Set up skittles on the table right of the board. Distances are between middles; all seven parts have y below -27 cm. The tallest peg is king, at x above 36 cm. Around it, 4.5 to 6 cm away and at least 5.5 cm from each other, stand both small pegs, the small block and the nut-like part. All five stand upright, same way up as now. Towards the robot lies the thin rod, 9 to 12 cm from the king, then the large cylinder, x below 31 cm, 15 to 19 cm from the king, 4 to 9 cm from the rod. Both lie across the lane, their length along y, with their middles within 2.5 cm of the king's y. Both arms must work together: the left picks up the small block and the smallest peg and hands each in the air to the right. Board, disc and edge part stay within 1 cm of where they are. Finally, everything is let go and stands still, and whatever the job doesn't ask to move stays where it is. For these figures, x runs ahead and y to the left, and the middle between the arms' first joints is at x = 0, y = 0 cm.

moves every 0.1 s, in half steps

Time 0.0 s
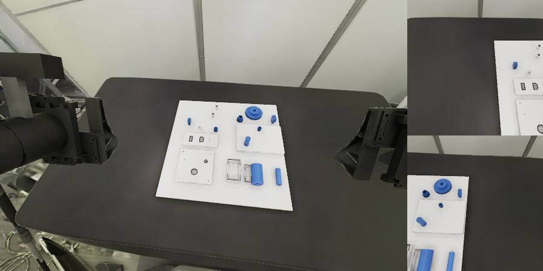C558 R564574281504568573600502493074 L443573292507566575599501490073

R491508512500498500470 L507512508502500499475
R483516523498496501470 L517522517504500499475
R470534540496492499483 L528548526506500498487
R460554554491492499505 L539582527499500498508
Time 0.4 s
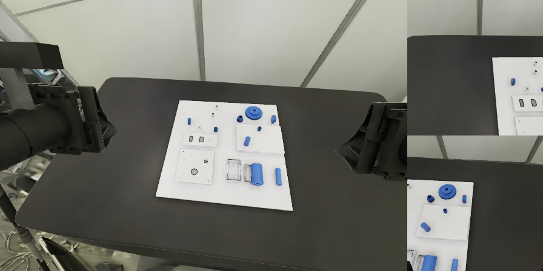C558 R561574286501566575600502496044 L445570298508557582599501489050

R464556549489494498500 L535596515491498499500
R463556547487494498500 L534604518489496500500
R464550553491494499500 L534608524494496500500
R459552563494494500500 L539616527494498500500
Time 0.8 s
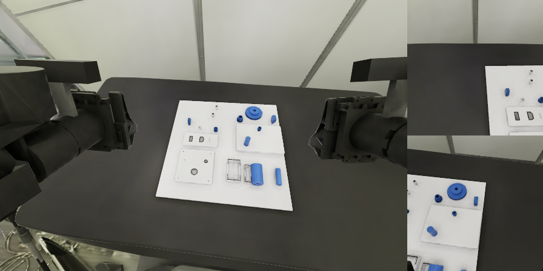C558 R554581295498568573600501502043 L452578305510551585599500488048

R472546540492498501500 L524604508486496503500
R471550538489498500500 L524604508486496503500
R466548548491496499500 L529600517494496500500
R456556562491494499500 L538612523496498499500
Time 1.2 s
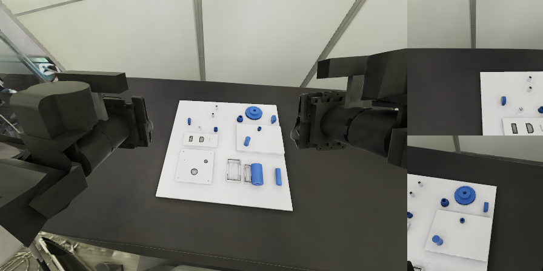C558 R549586303495569572600501506043 L458585311511546588599500488048

R469552538491496499500 L525610504486498503500
R469554538491496499500 L524610502486498503500
R466552548491494499500 L528602513492496501500
R455560560491492499500 L537612521494498502500
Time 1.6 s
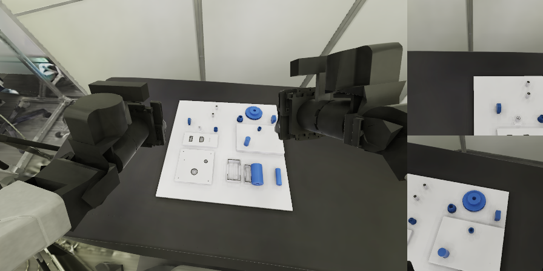C558 R544592311492571570599501510043 L464593318512541590599499488048

R466556537489494500500 L523610500487498505500
R466558535489494498500 L518608496487498505500
R463554547491492499500 L520596503492496503500
R454560556491490499500 L527600510494498502500
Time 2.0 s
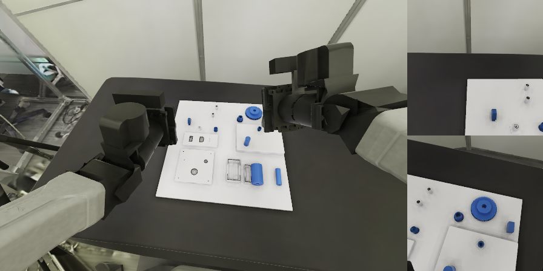C558 R539596318491572569599501513043 L468599322512538592599499488048

R466560535490492497500 L518600496486498503500
R468558530490492497500 L509590488484498503500
R470550530490492497500 L506572487489498504500
R471548531493492498500 L507564489491498503500
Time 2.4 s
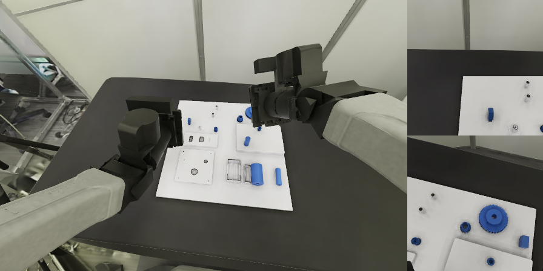C558 R534601326489573568599500516043 L471606325512537592599499488048

R474552522490492497500 L508568487489498504500
R477552514489492498500 L505566485489498504500
R482546509490494497500 L503560484489498504500
R482544504490494497500 L500554483488500502500
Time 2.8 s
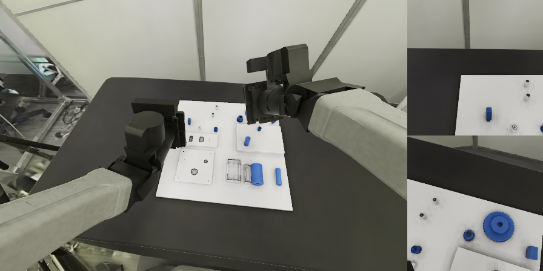C558 R532604330488573567598500518043 L472608325511537592599499488048

R482544504490494497500 L500552483488500502500
R482546504489494498500 L500552483488500502500
R484548503489494498500 L500552481488500502500
R484550503489494498500 L498552482488500502500
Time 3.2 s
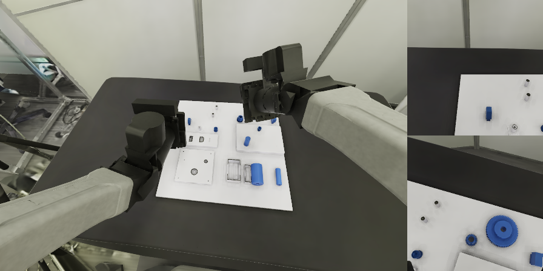C558 R530605332488573567598500518043 L472609326511537592599499488048

R485546501489494498500 L498546482488500502500
R485544495489494498500 L499534485491500503500
R487540492489494500500 L501516491
R488538491491494499500 L500508494
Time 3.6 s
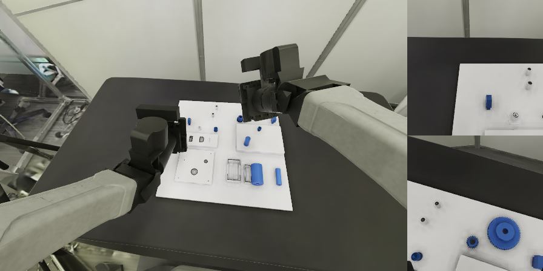C558 R530606333487573567598500519043 L472614324511541591599499488048

R490538491491494499500 L499506496
R490540491490496497500 L497504497
R491536493491496499500
R494526494493498498500
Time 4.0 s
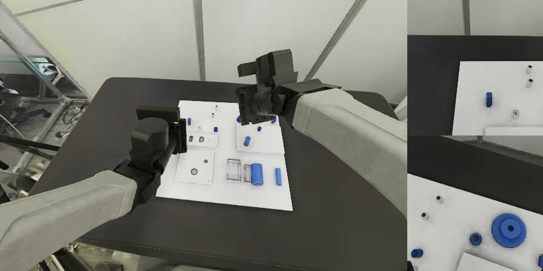C558 R528610332487576564598500521043 L472614323511542590599500488048

R499512496
hold
R503496501
R503496501
R502496499
R502496499
R501496502
hold
R503496501
R503496501
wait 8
R498496513501504502500 L508498516
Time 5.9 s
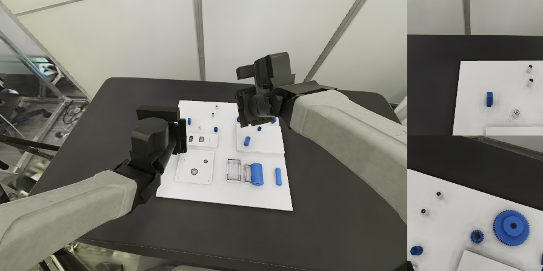C558 R528611332487576563598500521043 L472615323511542590599500488048

R497496527501508502500 L513496531
R494502549501516502500 L528490560
R494522555496522501500 L539474586506500498500
R496538544494522500500 L537464582509500495500
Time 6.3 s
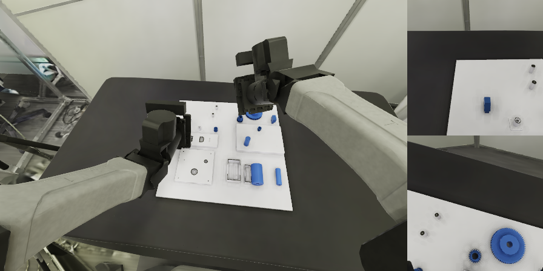C558 R527607340489575566599500517043 L475617329510545589599501488048

R494558538494526500500 L535468581509500495500
R494568536494528500500 L535478583507500495500
R493584528494526500500 L530506568507500495500
R496598514494522500500 L521526548507500495500
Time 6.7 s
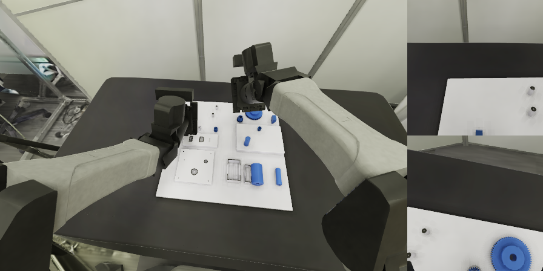C558 R526615346496575565600500506043 L479618339510544589599500488048

R499592503496516499500 L512536528
R501580496496510499500 L510536522
R503570484491508499500 L509512520505500496489
R502564480487506498500 L508500516506500498489
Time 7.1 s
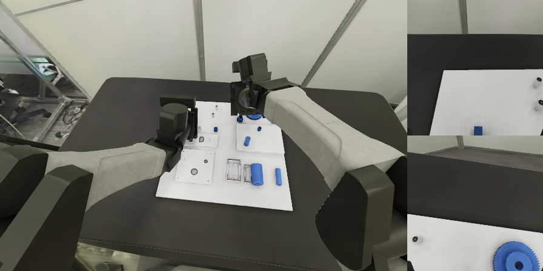C558 R526619348498574568600501503043 L479625340510544589599500488037

R502556480489504500500 L507492514
R500554483489504500500 L507490514
R500552481489504500500 L505492513
R500550481489504498500 L505492513
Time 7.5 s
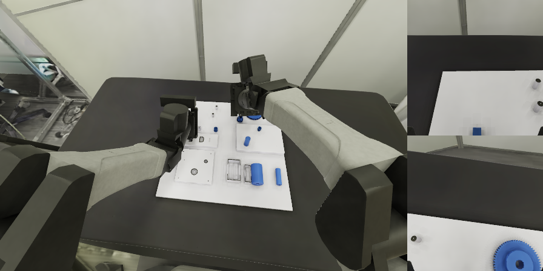C558 R526620348498574567600501502043 L480624341511543590599500488038

R500548483489504498500 L505492513
R500536487493502498490 L505490513504500499483
R501520491496502499490 L504488511504500499483
L503488508
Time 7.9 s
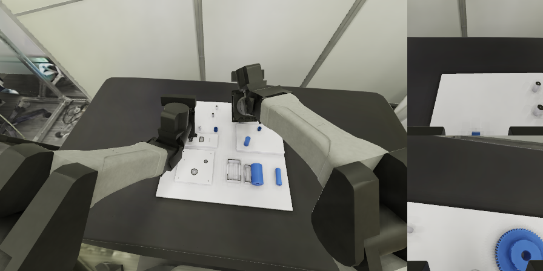C558 R526627345500577564600500501030 L480624342511542590599500488015

R501496502 L501494504502500499505
R501496502
R501496502
R501496502
R501496502
R501496502
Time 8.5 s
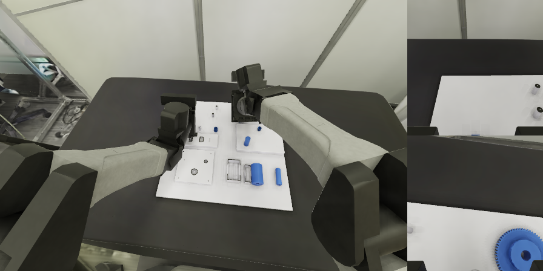C558 R526627345500577564600500500033 L480624342511542590599500488020

R501496502502498499478 L500498500500500500480
R501496502502498499478 L500500500500500500480
R501496502500498500492 L500498500500500500493
R500498500500500500493 L500498500500500500494
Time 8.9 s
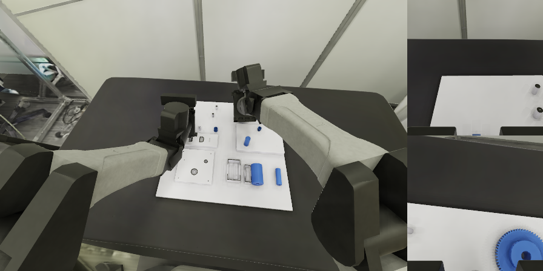C558 R526627346500577564600500500018 L480624342511542590599500488006

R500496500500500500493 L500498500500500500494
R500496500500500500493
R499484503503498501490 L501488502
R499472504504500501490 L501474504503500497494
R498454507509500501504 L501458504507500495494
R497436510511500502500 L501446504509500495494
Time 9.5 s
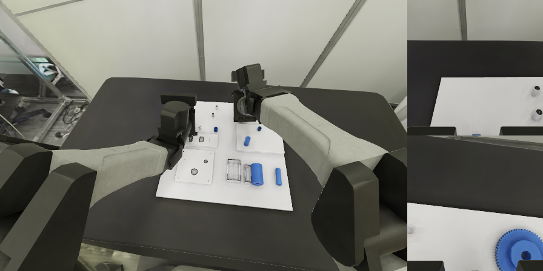C558 R526627346500577564600500500018 L481623343511541590599500488006

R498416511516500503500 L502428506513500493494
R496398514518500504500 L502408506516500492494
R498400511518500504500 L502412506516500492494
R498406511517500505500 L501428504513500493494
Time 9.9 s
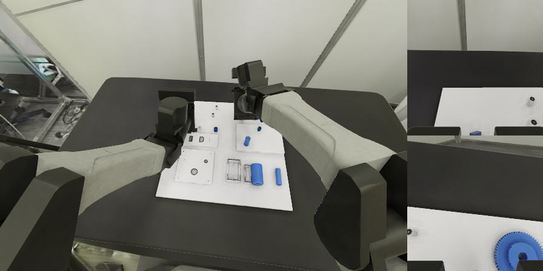C558 R526623346499575566600501500018 L481617344512538592599499488002

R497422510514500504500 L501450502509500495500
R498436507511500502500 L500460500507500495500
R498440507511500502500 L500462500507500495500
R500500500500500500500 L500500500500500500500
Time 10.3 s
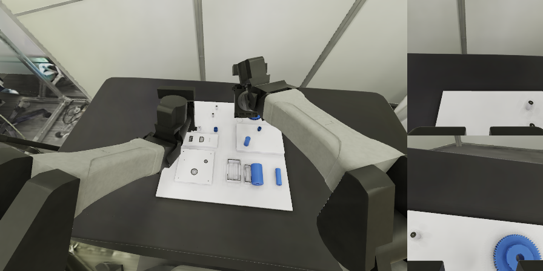C558 R526620346499574567600501500018 L481616344512537592599498488000

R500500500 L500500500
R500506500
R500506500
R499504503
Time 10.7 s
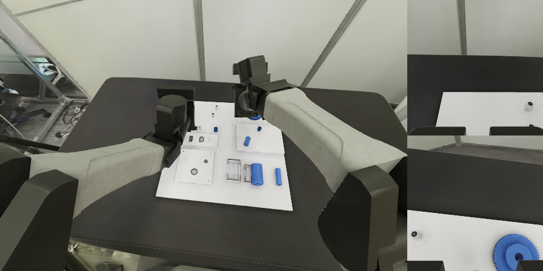C558 R526620346499575567600501500018 L481616344512537592599498488000

R499504503
R499488503500498500500 L496496489498500501540
R499474503500494500500 L490488478498500501540
R500448506502492499500 L479480452496500501540
R500426511507488502500 L467476429496500501518
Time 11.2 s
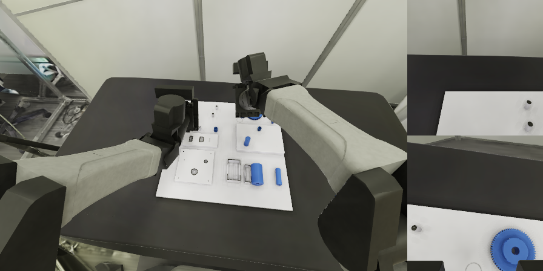C558 R527618344500577564600500501018 L480613341512537592599498488048

R499436515509488501500 L472486438
R513446500507486502500 L468498433494500502500
R530446488505486502500 L462508422491500503500
R542446481505486502500 L460510417489500504500
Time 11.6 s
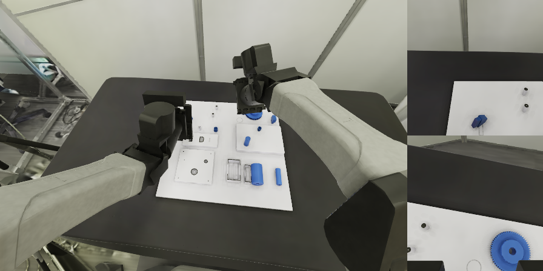C558 R528612343496576564600499507018 L476609331511538592599499488048

R562454472505486502500 L463502426492500503500
R574470463503484501500 L465502432494500502500
R576486452498480501500 L465510430492500503500
R552492467500484500500 L475516447491500503500
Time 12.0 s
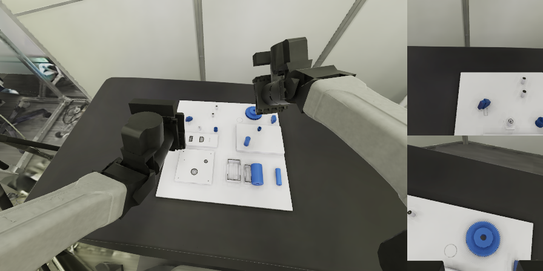C558 R539607338493576565599500512018 L472606321511539592599499488048

R548494466500482500500 L479518459492500503500
R552494461501480502500 L480520462492500503500
R561494451501476502500 L478522457492500503500
R555488468503482501500 L481520464492500503500
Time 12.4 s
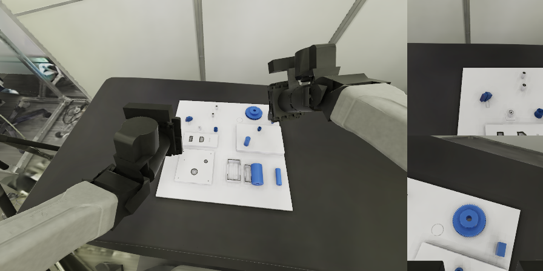C558 R548608331488577563598500519018 L470605318511539591599499488048

R558488467504482501500 L484520474492500503500
R556492461503480501500 L488524479492500503500
R561496449501476502500 L489526481492500503500
R551494465503482501500 L487524481494500502500
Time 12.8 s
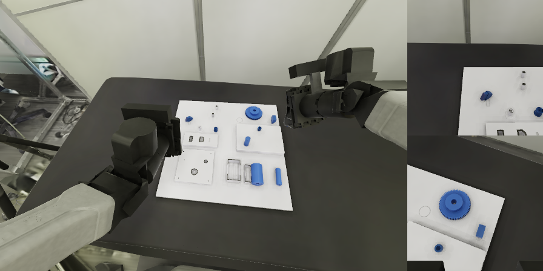C558 R557607326484577562597500525018 L470605317511540591599499488048

R553496462502482499500 L489524481494500502500
R553498458502478499500 L491520486
R562500448500476500500 L494508494
R552500461501482502500 L495502498
